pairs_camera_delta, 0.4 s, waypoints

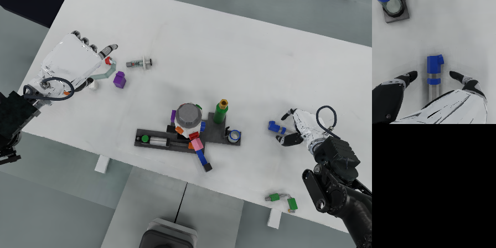R 280 10 750, -36 12 92, 35 -90 25, 51, tips -1 93 197, -1 172 206, -11 117 143, -31 122 144, -48 129 144. L -191 -139 583, 28 -22 93, 66 -66 -35, 93, tips 25 74 196, 26 190 207, 31 119 145, 50 121 142, 66 128 140. Camera 760, -2 -27 -96

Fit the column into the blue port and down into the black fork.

R: position x=-8 y=+2 z=+16 rotation rx=+0.1 ry=-0.3 rz=+0.0 grip=+3 thumb thumb_x=+0 thumb_y=+1 thumb_z=+0 index index_x=+0 index_y=-1 index_z=+0 | L: position x=+0 y=+0 z=+0 rotation rx=-0.1 ry=+0.0 rz=+0.1 grip=+2 thumb thumb_x=+0 thumb_y=+0 thumb_z=+0 index index_x=+0 index_y=+0 index_z=+0 ring ring_x=+0 ring_y=+0 ring_z=+0
